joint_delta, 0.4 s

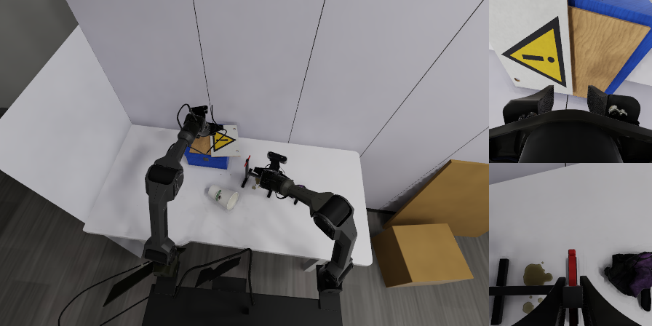R joints 47 108 -73 -48 52 93, 371 -89 134, 56 -21 -80, -32 -95 2, 12. L joints -11 118 -103 4 48 -21, 529 226 184, 49 -3 -87, -14 98 -12, 42. Camera -171 22 1090, 52 2 -85, 8 -100 2

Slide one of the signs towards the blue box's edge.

R499501496496495506488 L500500498500503500499
